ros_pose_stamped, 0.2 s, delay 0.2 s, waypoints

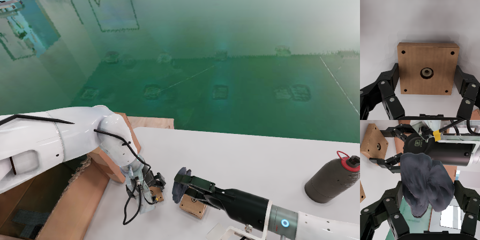R 411 141 177, 22 95 -22, 5 21 98, 74. L 412 279 12, 0 0 -100, -56 83 0, 79. Camera 215 31 712, 61 24 -75, 24 -96 -12
right_pose: {position: {x: 0.4108, y: 0.1408, z: 0.1768}, orientation: {x: 0.086, y: 0.776, z: 0.621, w: 0.070}}
right_gripper: {position: 0.0735}
left_pose: {position: {x: 0.4123, y: 0.2788, z: 0.0117}, orientation: {x: 0.291, y: -0.957, z: -0.001, w: 0.002}}
left_gripper: {position: 0.0789}

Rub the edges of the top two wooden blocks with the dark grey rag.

right_pose: {position: {x: 0.4108, y: 0.1410, z: 0.1768}, orientation: {x: 0.085, y: 0.778, z: 0.618, w: 0.070}}
right_gripper: {position: 0.0328}
left_pose: {position: {x: 0.4121, y: 0.2735, z: 0.0418}, orientation: {x: 0.334, y: -0.942, z: 0.013, w: 0.007}}
left_gripper: {position: 0.0379}
